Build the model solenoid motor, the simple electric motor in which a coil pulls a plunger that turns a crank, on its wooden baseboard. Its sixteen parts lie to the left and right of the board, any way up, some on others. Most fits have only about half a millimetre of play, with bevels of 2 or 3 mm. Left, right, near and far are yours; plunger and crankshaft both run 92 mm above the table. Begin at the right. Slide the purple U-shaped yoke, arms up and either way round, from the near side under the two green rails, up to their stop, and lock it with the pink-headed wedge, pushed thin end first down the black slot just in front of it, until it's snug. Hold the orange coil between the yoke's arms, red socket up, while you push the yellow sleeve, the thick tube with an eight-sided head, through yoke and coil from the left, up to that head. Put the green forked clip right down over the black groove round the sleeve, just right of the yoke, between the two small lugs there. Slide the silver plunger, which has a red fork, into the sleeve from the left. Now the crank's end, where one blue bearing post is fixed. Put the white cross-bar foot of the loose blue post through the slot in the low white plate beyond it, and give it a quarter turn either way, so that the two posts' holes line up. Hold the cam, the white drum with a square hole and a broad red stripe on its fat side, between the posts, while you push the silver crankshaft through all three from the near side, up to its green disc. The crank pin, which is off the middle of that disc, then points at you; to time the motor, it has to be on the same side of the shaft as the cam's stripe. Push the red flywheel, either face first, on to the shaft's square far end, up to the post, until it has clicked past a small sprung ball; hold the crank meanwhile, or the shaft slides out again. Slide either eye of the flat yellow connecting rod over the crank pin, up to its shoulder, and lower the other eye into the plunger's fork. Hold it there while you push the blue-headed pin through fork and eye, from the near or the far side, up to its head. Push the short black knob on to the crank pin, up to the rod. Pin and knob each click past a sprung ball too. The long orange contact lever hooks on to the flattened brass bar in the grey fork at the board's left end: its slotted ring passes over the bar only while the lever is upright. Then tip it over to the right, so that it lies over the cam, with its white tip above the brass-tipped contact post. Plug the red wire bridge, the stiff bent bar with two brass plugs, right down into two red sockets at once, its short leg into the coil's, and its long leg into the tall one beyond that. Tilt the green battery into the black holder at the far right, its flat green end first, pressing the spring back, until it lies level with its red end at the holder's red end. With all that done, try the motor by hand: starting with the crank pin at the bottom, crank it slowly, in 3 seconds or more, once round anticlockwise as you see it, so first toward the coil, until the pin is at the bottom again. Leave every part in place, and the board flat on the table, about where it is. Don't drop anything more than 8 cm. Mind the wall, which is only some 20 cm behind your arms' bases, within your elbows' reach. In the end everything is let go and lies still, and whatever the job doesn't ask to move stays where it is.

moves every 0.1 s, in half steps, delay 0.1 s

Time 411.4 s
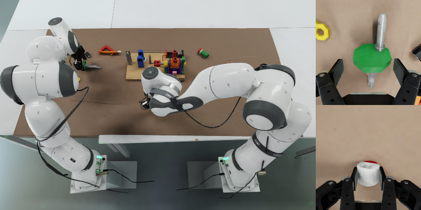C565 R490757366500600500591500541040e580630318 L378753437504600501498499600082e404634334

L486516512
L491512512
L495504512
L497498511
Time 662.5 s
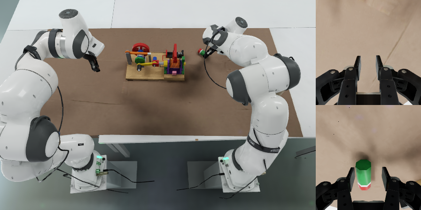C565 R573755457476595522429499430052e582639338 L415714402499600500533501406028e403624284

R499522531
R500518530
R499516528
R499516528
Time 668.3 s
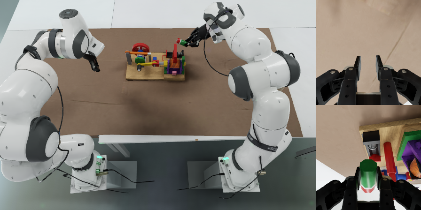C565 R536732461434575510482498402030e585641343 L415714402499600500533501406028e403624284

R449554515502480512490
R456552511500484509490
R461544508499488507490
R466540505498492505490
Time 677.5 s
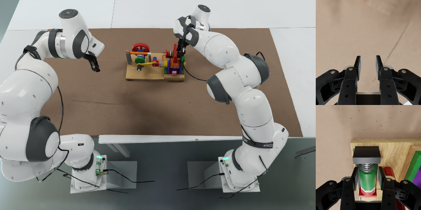C565 R525753459470595500497499400038e569653348 L415714402499600500533501406028e403624284

R494494501
R494492501
R494494501
R494494501
R494494501
R494494501
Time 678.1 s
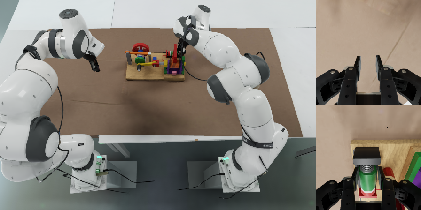C565 R525753459470595500497499400038e569653348 L415714402499600500533501406028e403624284

R496496500
R497498499
hold
hold
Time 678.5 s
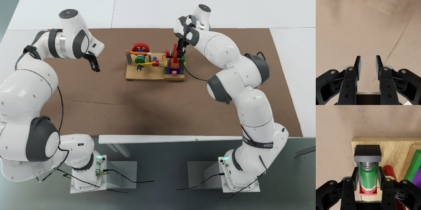C565 R524752460469595501497500400038e569653347 L415714402499600500533501406028e403624284

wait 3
R508480498 L506500519500506516500
R515456498 L512500542497512531500
R534436488 L517502555497518543500
R551422476 L524502567496518546500
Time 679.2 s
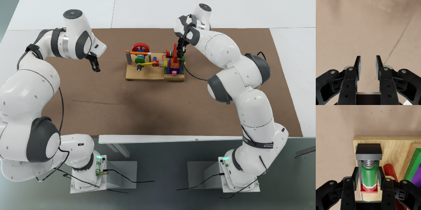C565 R525750460468595502497501400038e570652347 L416714403492600501529504404028e404624285

R555430467 L522506568494514538500
R569448450495498496500 L518510565495512532518
R578464438494498494500 L514512563497512531518
R586476429495498491500 L516512557497512531518
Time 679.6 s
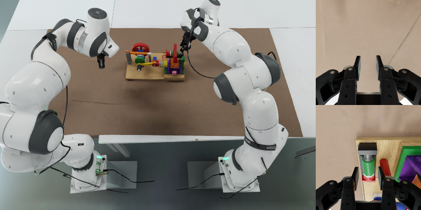C565 R532740458466594503495501400038e574645342 L419714409473596504519509402035e406624292

R572484439496496493500 L516508549497510527505
R572484439498498492500 L521508546498510526500
R576484439499498494500 L521508546501512527500
R584484437500500491500 L525510545502514529500
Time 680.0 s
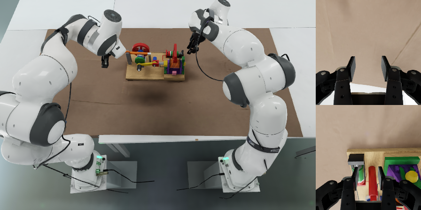C565 R542737451467594501495499400038e580639337 L421715413461592506511511401046e406624299

R571486447501498493500 L524510539502512524500
R572484444501500493500 L530512538502514524500
R575484442500502491500 L530512538505514525500
R582484438500504488500 L536514540506516527500
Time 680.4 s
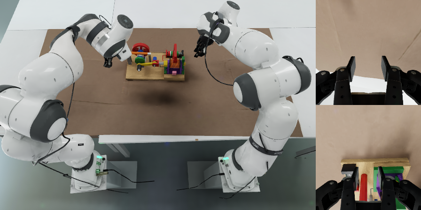C565 R552736443468595501495499400038e586633331 L424716415451587512501514401046e407624303

R568484449499504489500 L533514534505514522500
R569482448499508489500 L535516533505514522500
R573480446499510489500 L535516533505516522500
R581480444499512487500 L537516534507520526500
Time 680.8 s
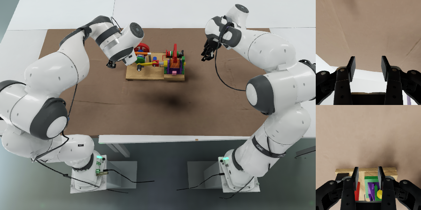C565 R562735436471596500494499400038e594629324 L428717417443580519491517402046e407625306

R567482451500512491500 L535516531506516519500
R569480450500512491500 L538518527508516518500
R572480448501512490500 L537520525509518520500
R584480446500512488500 L539522524511522524500
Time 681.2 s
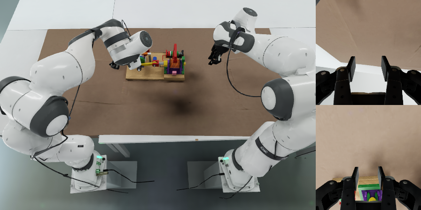C565 R571734428474596500491498400038e603626318 L432718419438574527480518404046e408625308

R570480457501512490500 L534522520509518520500
R576478455502512492500 L536524515510518517500
R582478454501514490500 L537524516510520517500
R591480449500514488500 L538524515513524520500
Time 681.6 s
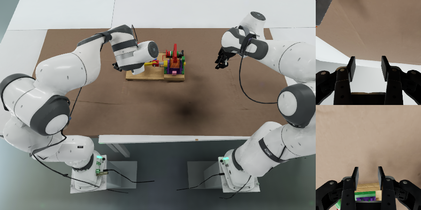C565 R580734421477597500488497401038e612624311 L436720419435567536468519407046e409626310

R576480460501514490500 L536522515511520516500
R576478455501512490500 L539526513512522514500
R581478453502514487500 L542526513512524514500
R592478447501514486500 L545528514512528514500
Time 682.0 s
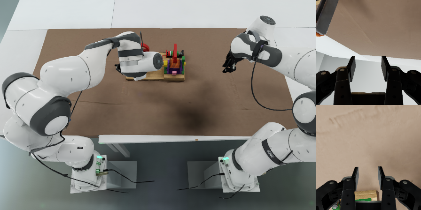C565 R590734414479598500485497401038e619624303 L439721419434559546457520412046e410626311

R579478453500514488500 L541526512510524510500
R583476452500514488500 L543528511510526510500
R588476449500514488500 L544528510512528509500
R597478444499514487500 L548530508513530511500
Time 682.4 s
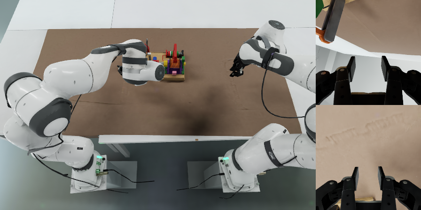C565 R599733407481598501482497402038e625625295 L443723419436553556445520419046e411626310

R582478454499514487500 L542526506511526508500
R585478451501514486500 L543526503511526508500
R588478449501516486500 L546526504511530508500
R599478443500516484500 L549526502511532508500
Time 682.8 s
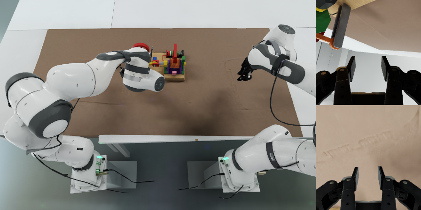C565 R609733400483599501479497402038e629627287 L447726418441546566434520427046e411626310

R586478452501516486500 L544524501510528506500
R588478449501516486500 L545522498510528506500
R592478447500516484500 L546520497512530505500
R602480441499516482500 L548522496512534505500
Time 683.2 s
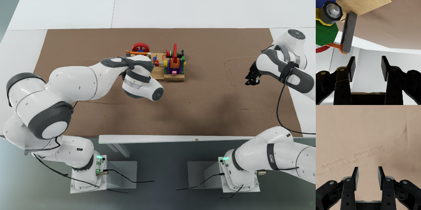C565 R618733393486599501476497403038e631629279 L451728417448541575424519437046e412626309

R589480450500516484500 L543518495511530503500
R591478449500516484500 L542516493510530501500
R595478445500516484500 L543514490511532503500
R605480437499516482500 L546512488511536503500
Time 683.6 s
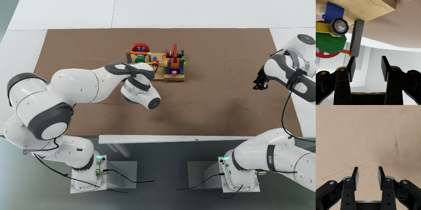C565 R628732386489599501472498404038e631631271 L454732416457537582416517449046e412626309

R592480447500514484500 L539508488510530501500
R593480446500514484500 L538506486510532501500
R596480442500514484500 L540502485510534501500
R606480436499514482500 L542502481510538501500
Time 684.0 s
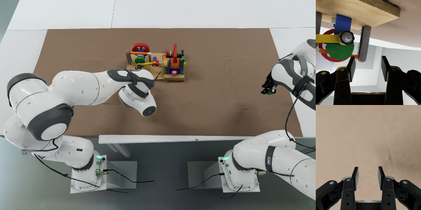C565 R637732379492600501468498405038e629633264 L458735415468534588409516461046e412626308

R595480445500512484500 L536498482509530500500
R596480442498510485500 L533498482509532500500
R600480437498510485500 L536500482509534500500
R608482431498510485500 L539502480509538500500
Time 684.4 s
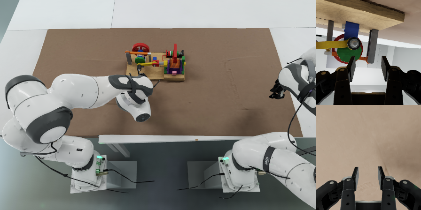C565 R647732372495600501464499407038e627635258 L461737412480531593404514475046e412626306

R597482439499510487500 L531502482506530499500
R597482437500510488500 L527502494505526497500
R600480433499508489500 L527502508505524497500
R605480430499506489500 L528504517504524495500
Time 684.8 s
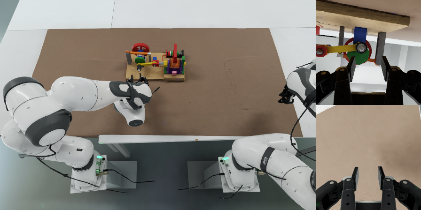C565 R657732366497600501462500407038e624637254 L464739410492529595401512488046e411625305

R595480436499506489500 L525506516503520496500
R590476440499508489500 L521508518500514496500
R584474446499508489500 L521508518499510494500
R582474450496506489500 L522510520499508494500
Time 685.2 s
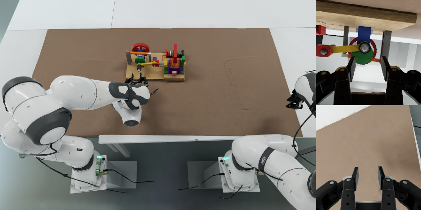C565 R665732359497600502462500407038e622639250 L464739412499527596401511496046e411625305

R578474452496506489500 L522510520498506492500
R573474455496506489500 L524512519498506492500
R568476458496508489500 L526512518498506492500
R563476460496508489500 L527514519498506492500
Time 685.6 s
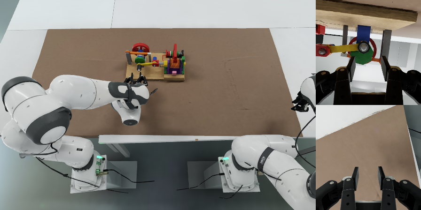C565 R670732356498600502462501407038e621640249 L464739413499526596401511496046e411625305

R560476460495508491500 L527514519498506492500
R560476460495506491500 L527516519496504493500
R562476459495506491500 L528516521496504493500
R559476462496506489500 L530516520496504493500
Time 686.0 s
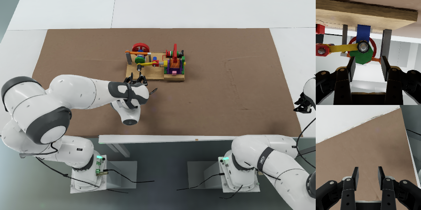C565 R672732354497600502462501407038e621640249 L463739413499526596401511496046e411625306

R554476465496508489500 L530516520496504493500
R549476468496508489500 L530516520496506493500
R545476470496508489500 L530516520496506493500
R545476470496508489500 L530514520496506493500
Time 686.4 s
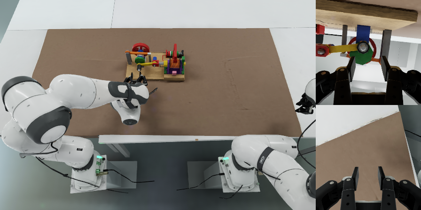C565 R674732353497600502462501407038e620640248 L464739413500526596401511497046e411626306

R545476470496508489500 L525516516496504493500
R536478475495506491500 L517516511497502495500
R521484484497506495500 L509514504
R508492493 L504508500
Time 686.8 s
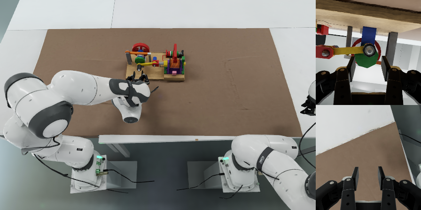C565 R679729350501600501461501408038e619640248 L467740416502528596401513498046e411626310

hold
L498492497
R497502502 L496488497
R497504502 L498490497
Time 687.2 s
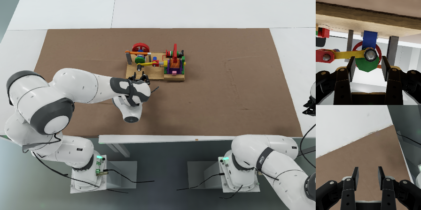C565 R680728349502600500460501408038e619641247 L467742416502529596401514498046e411627312

R497504502 L498490497
R498504501 L500492496
R498504501 L499494494
R498504501 L499494494
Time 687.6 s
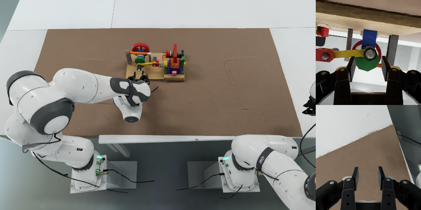C565 R679728349502600500459501409038e619641247 L467741416502528596401514498046e411627312

R499504503 L499494494
L499494494
L499494494
L497494495
L495494496
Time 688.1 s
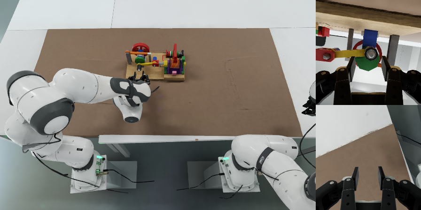C565 R679729349502600500459501409038e619641247 L467741416502528596401514498046e411627312

L495496496
L498496497
hold
hold
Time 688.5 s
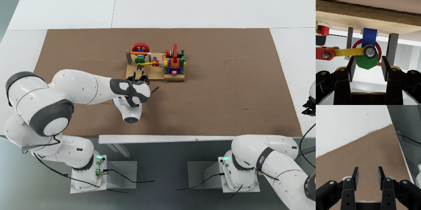C565 R679729349502600500459501409038e619641247 L467741416502527596401514499046e411626311

hold
hold
hold
hold
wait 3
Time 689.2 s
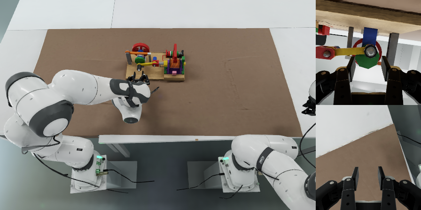C565 R679729350502600500459501409038e619640247 L467740416503527596401514499046e411626310

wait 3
L499504507
L500506512
L499508519
L499510523
L499510528
L502512533
L504514537
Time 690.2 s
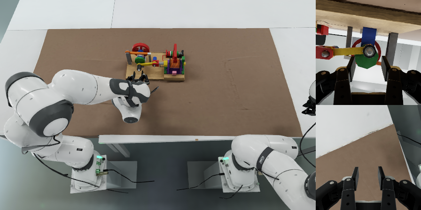C565 R679729350502600500459501409038e619640248 L466740416502527596401514498046e411626311

L508516539
L508520539
L509524541
L507526542
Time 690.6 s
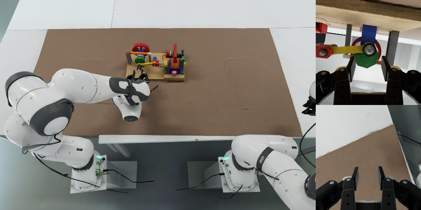C565 R679729350502600500459501409038e619640247 L466739418502526597401514498046e411626312

L506528544
L505528543
L505528543
L505526543
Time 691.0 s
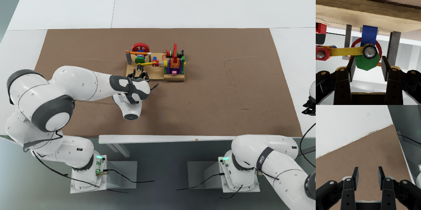C565 R679729350502600500459501409038e619640247 L466740420502526596401515498046e411627314

L506526544
L505524543
L505524538
L504522532
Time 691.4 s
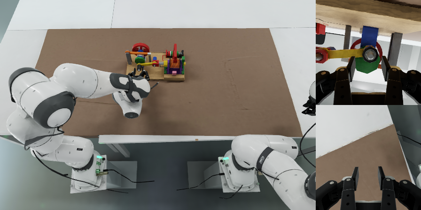C565 R679729350502600500459501409038e619640248 L467741423502526596401515498046e411628317

L504522528
L503520526
L503520526
L502520524
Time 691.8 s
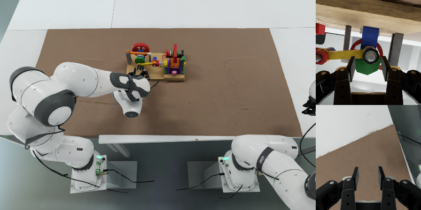C565 R679729350502600500459501409038e619640248 L467741424503526596401515499046e411628318

L503520517
L503514510
L504506503
L503498496
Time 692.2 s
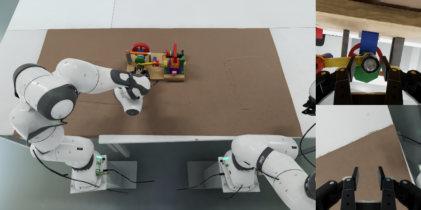C565 R679729350502600500459501409038e619640248 L467744427502528596401514498046e410630323

L502492495
L499490494
L499490494
L499490494
L499492494
L499492494
L499492494
L499492494
L499492494
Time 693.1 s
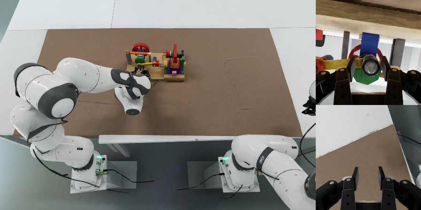C565 R679729350502600500459501409038e619640248 L467745427502528596401514498046e410630324

L499494494
L499498494
L499500494
L498502497
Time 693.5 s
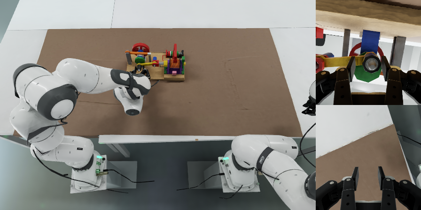C565 R679729350502600500459501409038e619640248 L467744427502527596401514499046e411630323

hold
hold
hold
L500502500499498498490
L500502500499498498490
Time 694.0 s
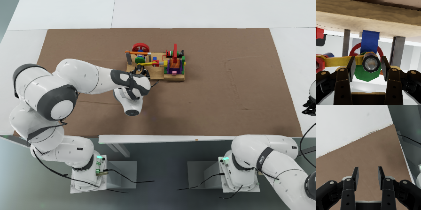C565 R679729350502600500459501409038e619640248 L467744427503527596401513499046e411629322

L500502500499498498491
hold
hold
hold
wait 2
